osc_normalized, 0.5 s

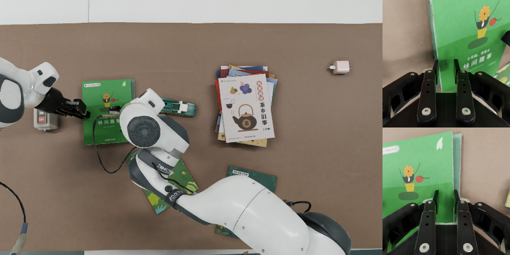R 616 221 35, 33 33 -88, 4 -94 -34, 26. L 592 368 53, -20 -37 -91, 2 -93 38, 26. Camera 455 11 861, 11 0 -99, -1 -100 0

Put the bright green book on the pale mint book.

[0.004, 0.002, -0.056, 0.002, -0.002, 0.007, 0.40, 0.011, -0.010, -0.093, 0.004, 0.000, -0.005, 0.40]
